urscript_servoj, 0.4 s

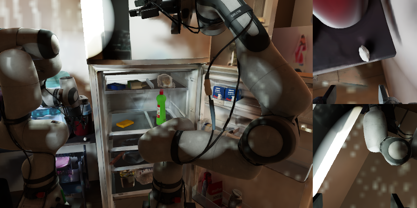R joints 53 -87 -16 -135 30 119 114, 139 -114 922, 16 98 -11, -88 9 -46, 89. L joints 5 -1 2 -148 -2 160 7, 505 313 276, 24 1 -97, 3 -100 -1, 60. Camera -643 -238 812, 95 4 -30, 5 -100 0
servoj([0.9175, -1.5142, -0.2780, -2.3565, 0.5311, 2.0788, 1.9931]) # right
rq_move(0) # right
servoj([0.0938, -0.0153, 0.0330, -2.5752, -0.0380, 2.7975, 0.1211]) # left
rq_move(84) # left

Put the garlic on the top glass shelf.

servoj([0.9175, -1.5142, -0.2780, -2.3560, 0.5311, 2.0784, 1.9943]) # right
servoj([0.0942, 0.0278, 0.0330, -2.5603, -0.0498, 2.8370, 0.1215]) # left
rq_move(83) # left
